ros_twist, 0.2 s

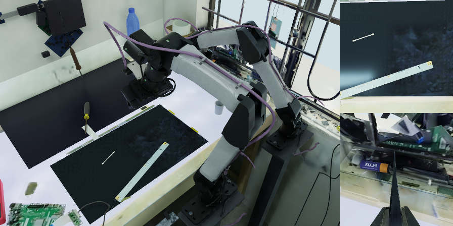R 480 -256 144, 26 -86 -43, -96 -28 -2, 9. L 272 262 295, 45 1 -89, -1 -100 -1, 90. Camera -308 659 870, 56 -49 -67, -66 -75 0

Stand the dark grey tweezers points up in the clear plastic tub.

right_twist: {linear: {x: 0.006, y: 0.010, z: -0.063}, angular: {x: 0.02, y: 0.00, z: 0.01}}
right_gripper: {position: 0.000}
left_twist: {linear: {x: 0.000, y: 0.000, z: 0.000}, angular: {x: 0.00, y: 0.00, z: 0.00}}
left_gripper: {position: 0.090}
